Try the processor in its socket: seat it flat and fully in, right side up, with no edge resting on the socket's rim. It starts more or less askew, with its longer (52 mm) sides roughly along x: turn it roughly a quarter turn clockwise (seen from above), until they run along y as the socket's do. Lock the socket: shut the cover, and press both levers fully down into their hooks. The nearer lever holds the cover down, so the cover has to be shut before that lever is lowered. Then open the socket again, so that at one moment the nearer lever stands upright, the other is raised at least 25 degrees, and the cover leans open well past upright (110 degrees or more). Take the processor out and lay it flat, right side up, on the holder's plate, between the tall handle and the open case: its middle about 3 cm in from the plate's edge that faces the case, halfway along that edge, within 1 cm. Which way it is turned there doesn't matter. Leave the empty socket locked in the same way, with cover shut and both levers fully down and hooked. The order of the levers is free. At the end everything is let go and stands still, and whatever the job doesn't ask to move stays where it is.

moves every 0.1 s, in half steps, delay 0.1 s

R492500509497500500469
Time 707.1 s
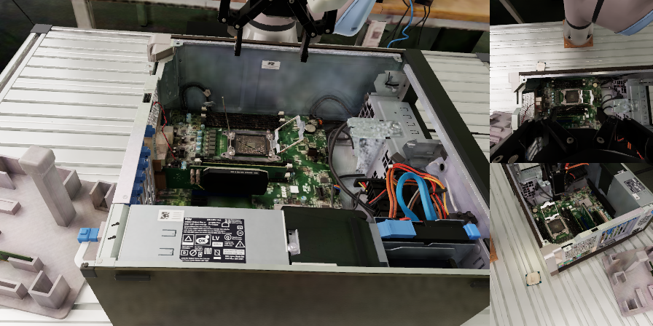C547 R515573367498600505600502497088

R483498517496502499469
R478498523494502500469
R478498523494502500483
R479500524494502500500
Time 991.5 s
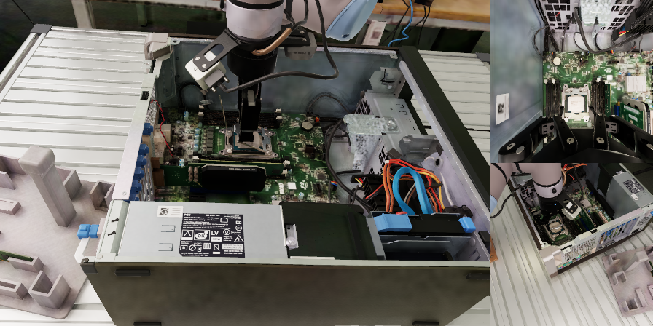C547 R510609370500600499503499400054

R518482500
R517482499
R517484499
R521484500
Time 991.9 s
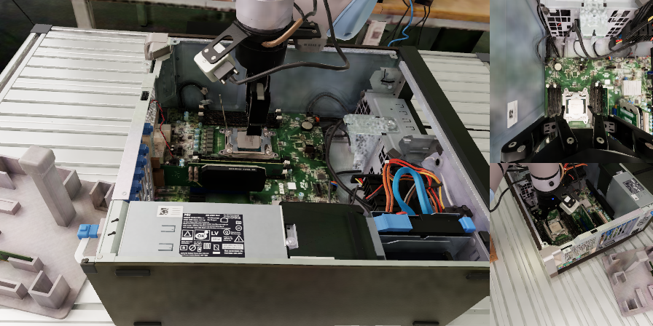C547 R512606370500600499502499400052

R523486498
R523488498
R524490500
R524490500
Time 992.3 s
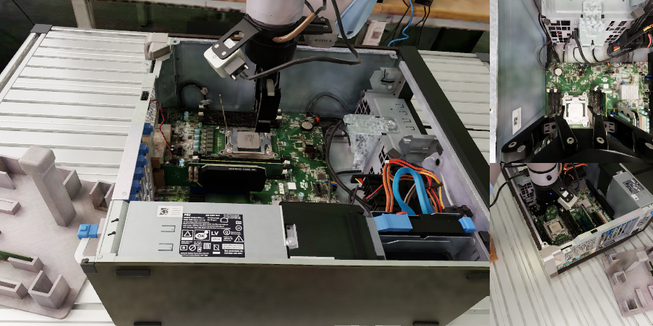C547 R516604370500600499502499400052

R521494500
R520496499
R523496498
R517498499
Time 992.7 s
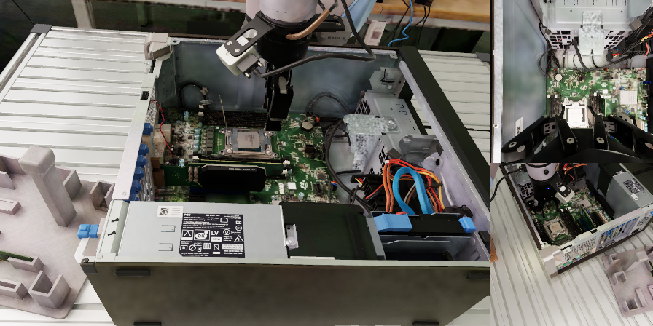C547 R520603371500600499502499400052

R514498499
R514500499
R517500499
R516502500
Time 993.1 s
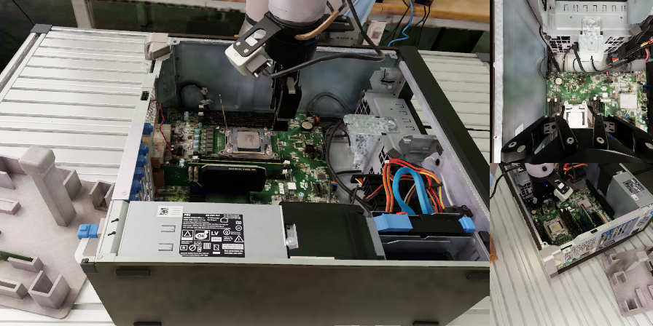C547 R523603370500600499502499400052

R511502502
R511502502
R510502501
R511504499
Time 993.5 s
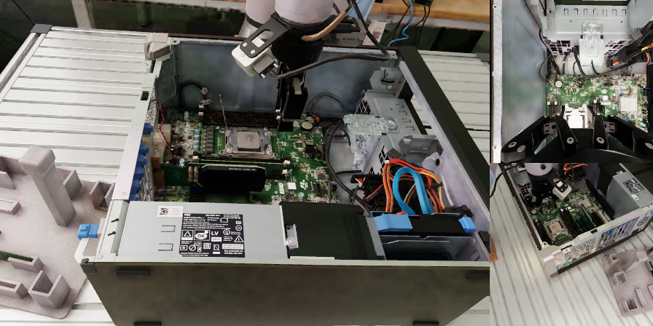C547 R525603371500600499502499400052

R508504499
R510504501
R507502501
R507502501
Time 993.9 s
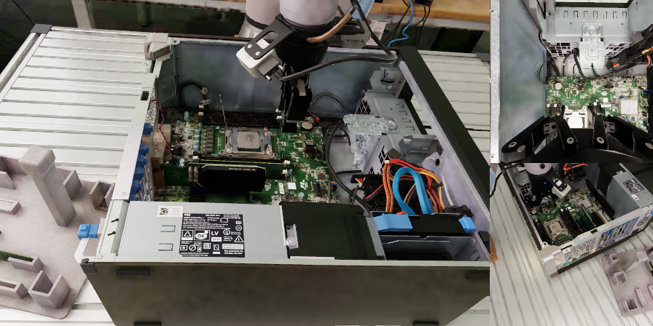C547 R527604371500600499502499400052

R506502500
R506502500
R506504500
R506504500
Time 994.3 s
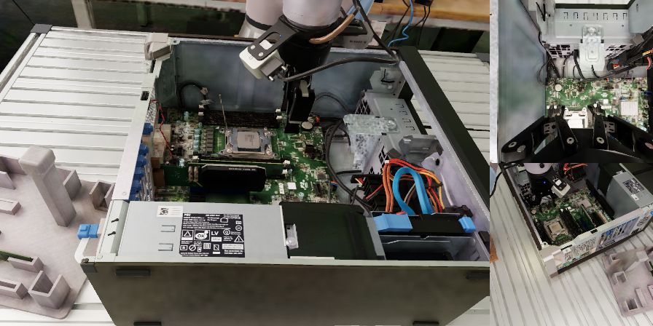C547 R528604371500600499502499400052

R507504501
R507502501
R507504501
R504502501
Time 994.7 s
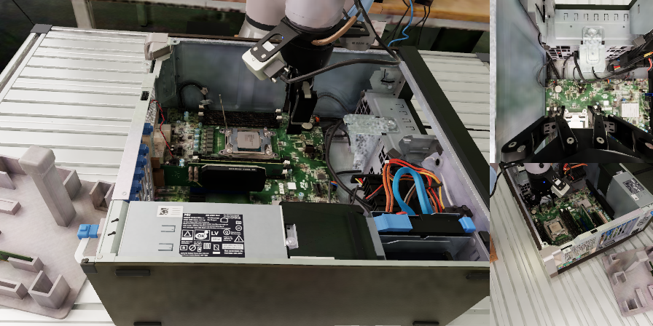C547 R529605371500600499502499400052

R504504501
R504502501
R506504500
R503502500
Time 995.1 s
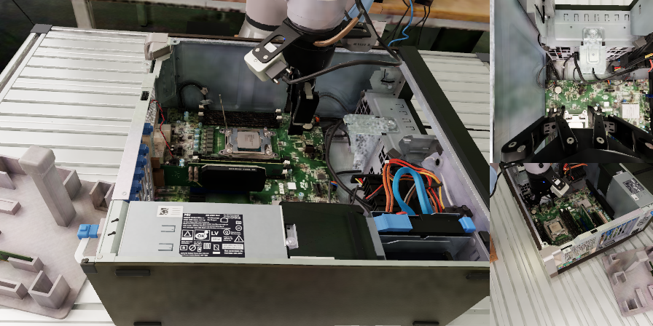C547 R529605371500600499502499400052

hold
hold
hold
hold
R490504499500500500513
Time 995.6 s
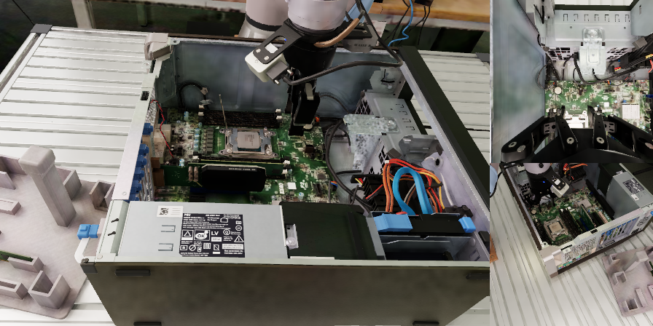C547 R530605371500600499502499400052

R479508500500500500513
R469512499499500502513
R469512499
R474510499
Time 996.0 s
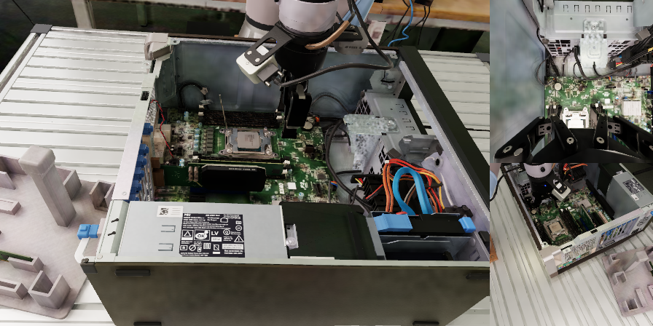C547 R525607371500600499503499400065

R474510499
R473510498
R470512498498500499500
R470512498
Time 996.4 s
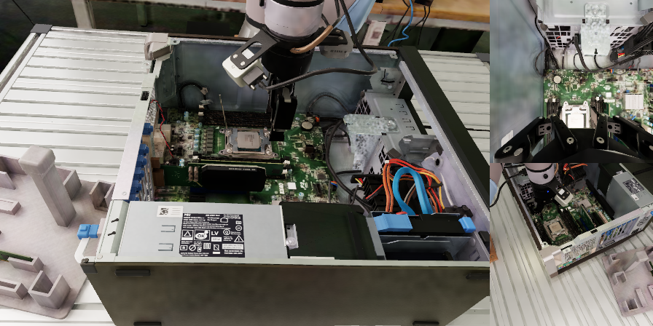C547 R521608370500600499503499400065

R474510499
R477510499
R480508499497500500500
R480510499
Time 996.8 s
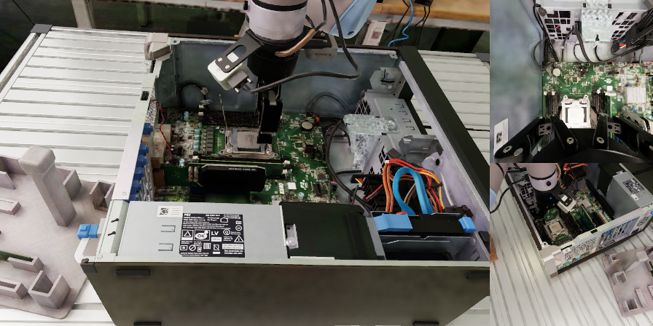C547 R516610370500600498503498400065

R480508499
R480508499
R483506498
R486506498
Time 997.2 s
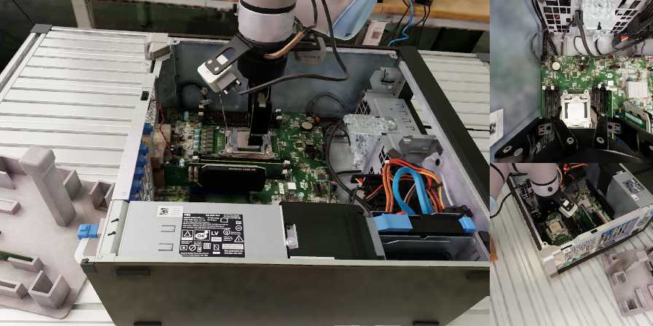C547 R513612370500600497503497400065

R490504499
R491506498
R493506499
R493508499
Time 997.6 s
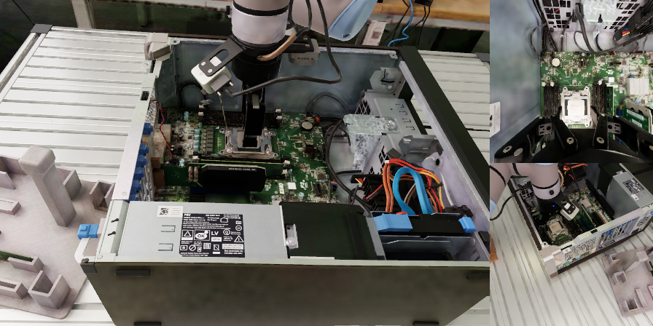C547 R511613370500600497503497400065

R493506499
R493506499
R493506499
R493504499
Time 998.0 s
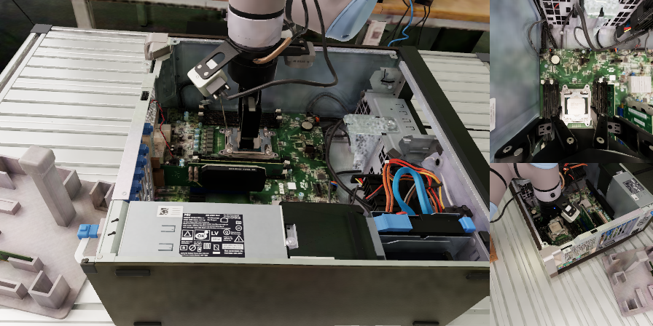C547 R509614370500600497503497400065

R496504499
R497502500
R498504499
R498506499
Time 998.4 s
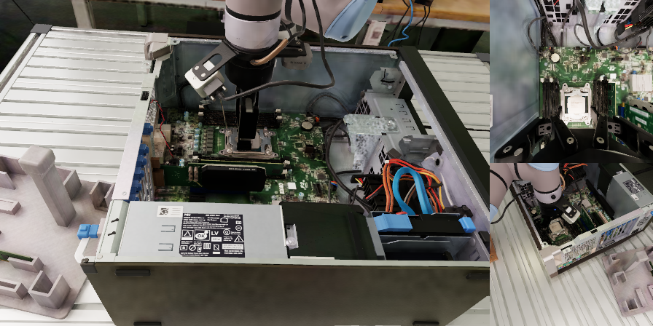C547 R509614370500600497503497400065

R497506497
R497506500
R497504500
R498506499
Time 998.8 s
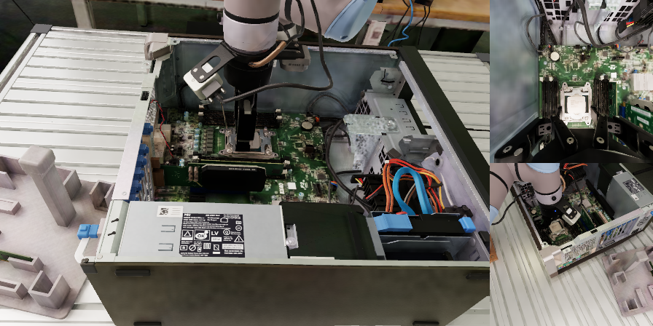C547 R508615370500600497503497400065

R498504499
R498506499
R497504500
R498504499
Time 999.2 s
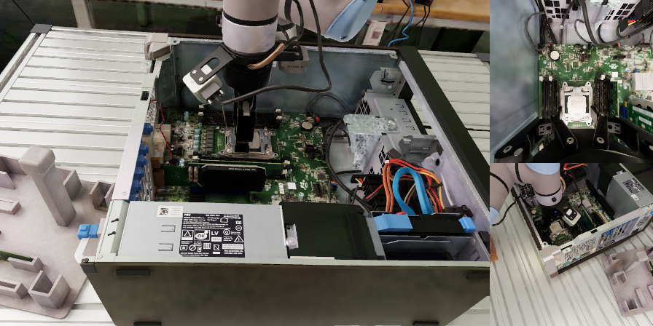C547 R508616370500600497503497400065

hold
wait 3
R498502499
hold
R497502497
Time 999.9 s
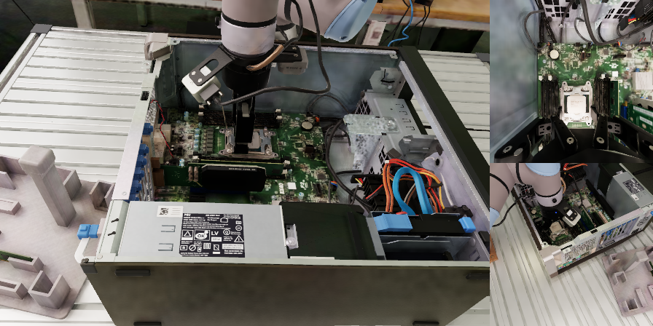C547 R507617370500600497503497400065

R497502497
hold
hold
hold
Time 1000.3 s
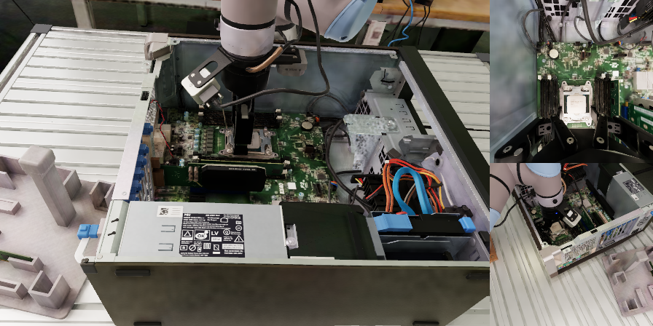C547 R507617370500600497503497400065

hold
R498500499
R498502499
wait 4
R500502503
hold
hold
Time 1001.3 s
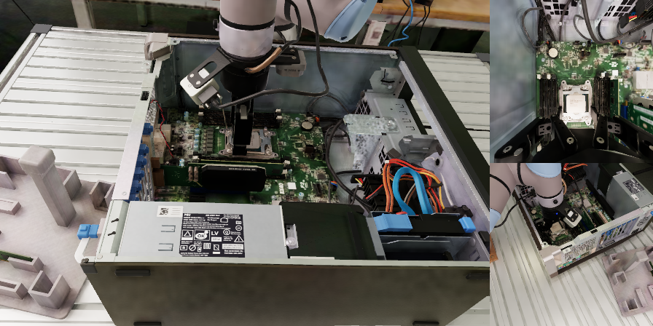C547 R507617370500600497503497400065

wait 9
R500502500
hold
hold
hold
hold
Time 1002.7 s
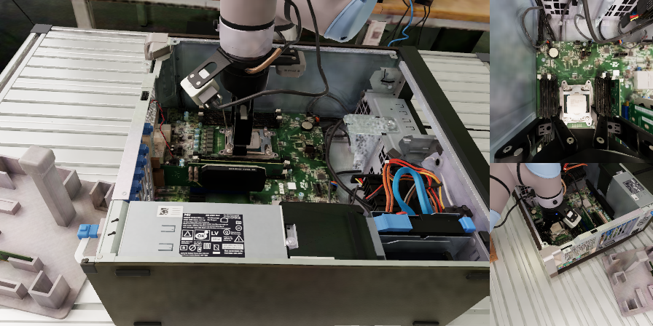C547 R507618370500600497503497400065

hold
hold
R500502500
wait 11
R501500498
hold
hold
hold
hold
R498498499497500500487
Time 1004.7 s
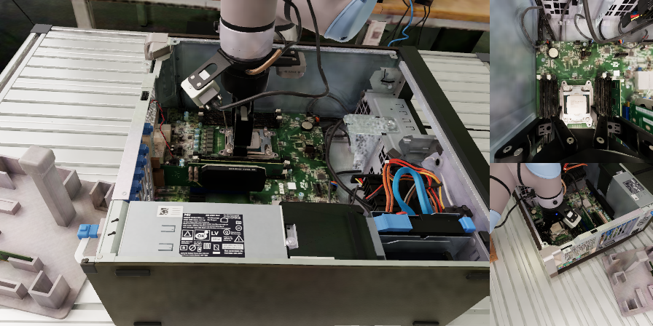C547 R507618370500600497503497400065

R498498499497500500487
R500498500500500500487
R500500500500500500493
R500500500500500500493
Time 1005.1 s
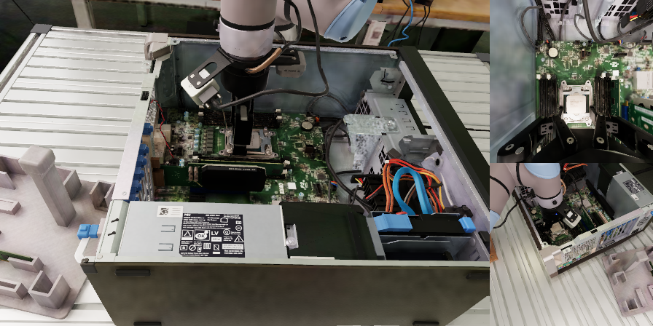C547 R507618370500600496503496400060

R500500500500500500493
hold
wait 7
R500498500500500506490
R500494500500500513490
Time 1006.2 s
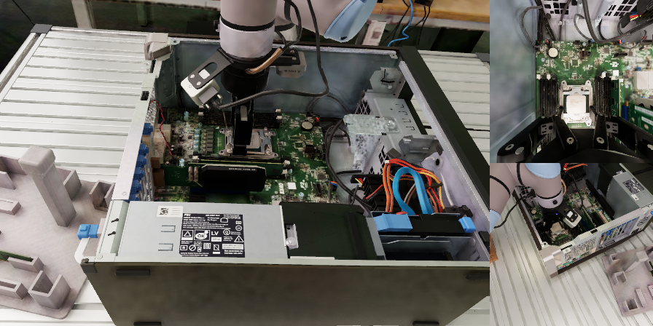C547 R507618370499600497503497400060

R500490500499500520490
R500488500498500524490
R500486500499500528490
R500486500498500533490
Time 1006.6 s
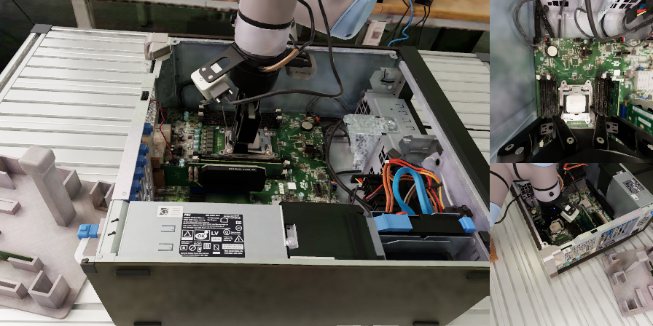C547 R507616370487599496503497400060

R500490500500500521490
R500496500499500510490
hold
hold
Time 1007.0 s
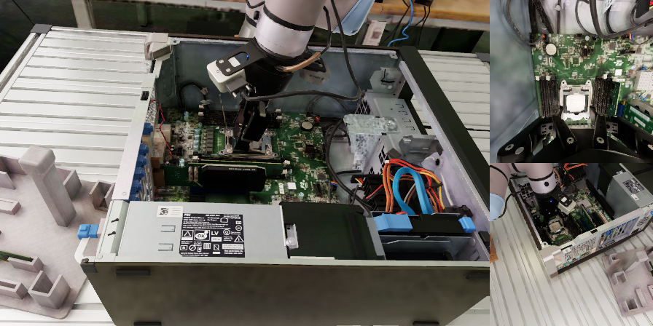C547 R507614370476597496504497400060

hold
R502494501498500514490
R503486500498500527490
R504480501499500538490
R504482501499502538490
